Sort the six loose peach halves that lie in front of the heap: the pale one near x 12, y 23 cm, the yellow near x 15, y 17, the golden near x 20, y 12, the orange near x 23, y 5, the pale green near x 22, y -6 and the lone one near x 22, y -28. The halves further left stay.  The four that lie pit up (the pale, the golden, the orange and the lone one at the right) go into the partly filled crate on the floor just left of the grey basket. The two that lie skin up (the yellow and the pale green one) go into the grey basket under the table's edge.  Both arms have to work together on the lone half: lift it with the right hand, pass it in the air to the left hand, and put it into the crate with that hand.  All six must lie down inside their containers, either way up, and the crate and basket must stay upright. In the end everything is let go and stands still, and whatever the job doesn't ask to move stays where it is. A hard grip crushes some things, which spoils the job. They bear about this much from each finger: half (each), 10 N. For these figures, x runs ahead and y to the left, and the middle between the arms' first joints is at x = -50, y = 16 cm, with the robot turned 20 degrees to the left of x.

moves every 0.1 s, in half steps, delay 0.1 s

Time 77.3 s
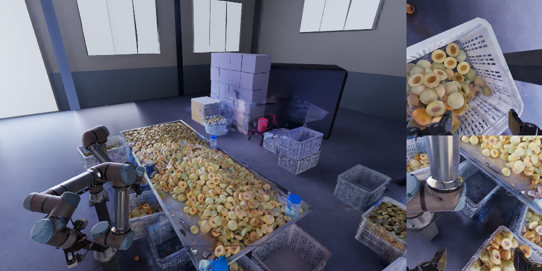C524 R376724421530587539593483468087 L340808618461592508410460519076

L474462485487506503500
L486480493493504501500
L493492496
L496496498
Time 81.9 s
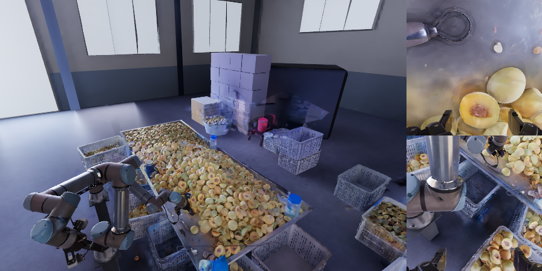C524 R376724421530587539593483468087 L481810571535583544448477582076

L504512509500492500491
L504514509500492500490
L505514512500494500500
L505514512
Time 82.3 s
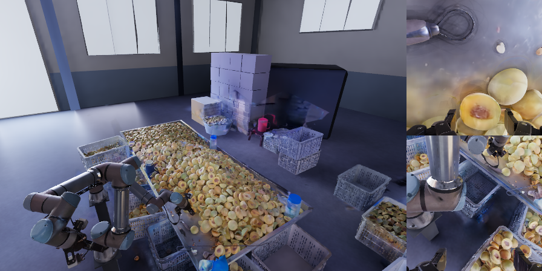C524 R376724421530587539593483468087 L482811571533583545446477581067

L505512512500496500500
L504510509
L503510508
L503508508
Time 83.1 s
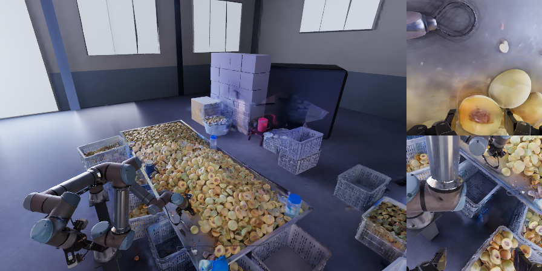C524 R376724421530587539593483468087 L483814573533583546444477580066

L504508506
L504506506
L504506506
L504506506
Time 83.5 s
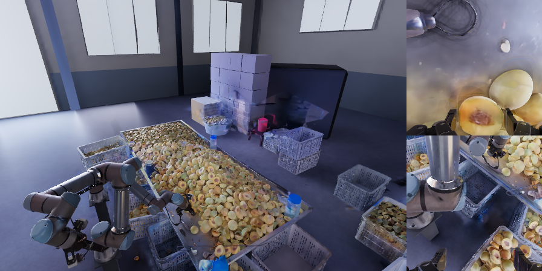C524 R376724421530587539593483468087 L483815573533583546444477580066

L503506508
L503506508
L503508508
L504506506
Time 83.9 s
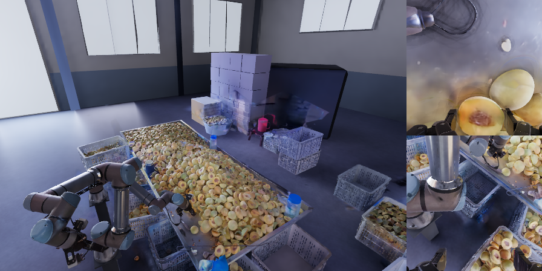C524 R376724421530587539593483468087 L483815574533583546444478580066

L502506505
L502504505
hold
hold
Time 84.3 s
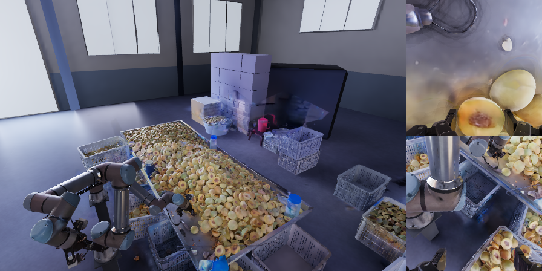C524 R376724421530587539593483468087 L484816574533583546444477580066

hold
L500500500500500500506
L498500499500500500506
L499500497500500500506
L499500497500500500506
hold
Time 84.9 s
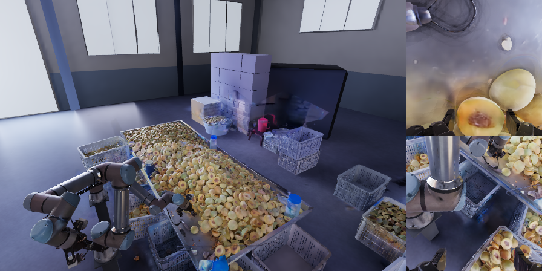C524 R376724421530587539593483468087 L484816574533583546444477580072

hold
L499500497500500500509
L499500497500500500509
L498500499500500500509
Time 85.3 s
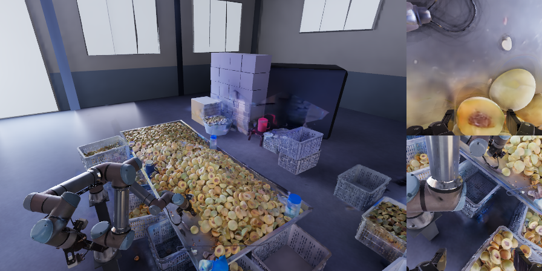C524 R376724421530587539593483468087 L484816574533583546444477580072

L499500497500500500509
hold
hold
L500500500500500500487
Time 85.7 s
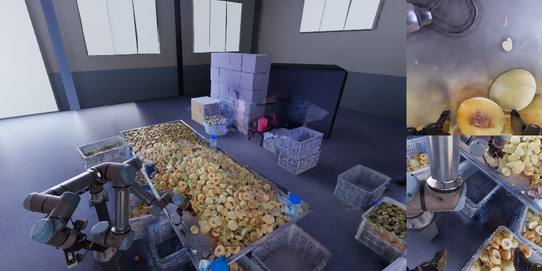C524 R376724421530587539593483468087 L484816574533583546444477580080

L500500500500500500487
L501500503500500500487
hold
hold
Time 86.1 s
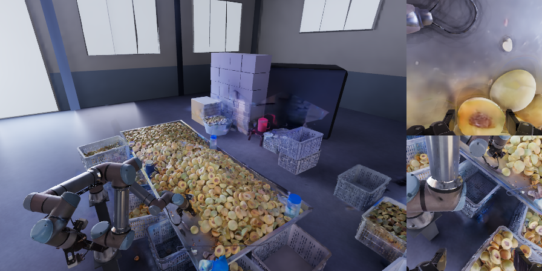C524 R376724421530587539593483468087 L484816574533583546444477580067

hold
hold
L500500500500500500506
L499500502500500500506
L499500502500500500506
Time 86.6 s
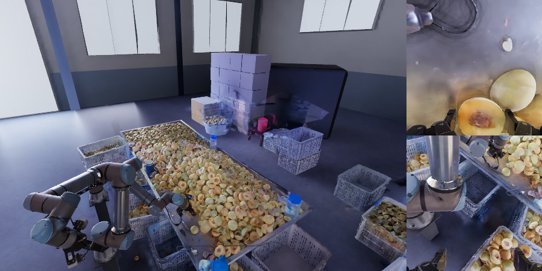C524 R376724421530587539593483468087 L484816574533583546444478580067

L500500500500500500506
hold
hold
L500498500500500500507
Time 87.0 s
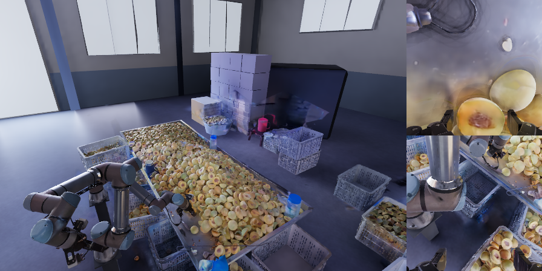C524 R376724421530587539593483468087 L484816574533583546444477580074

L500498500500500500507
L500498500500500500507
L500498500500500500507
hold
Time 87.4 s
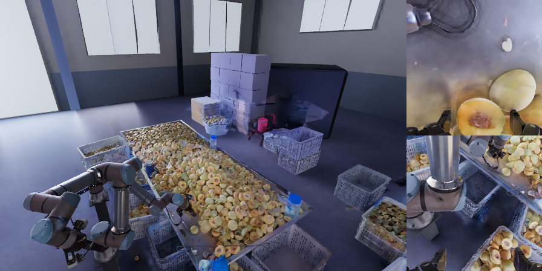C524 R376724421530587539593483468087 L484816574532583546444477580080

hold
L501498498500500500487
L501498498500500500487
L501498498500500500487
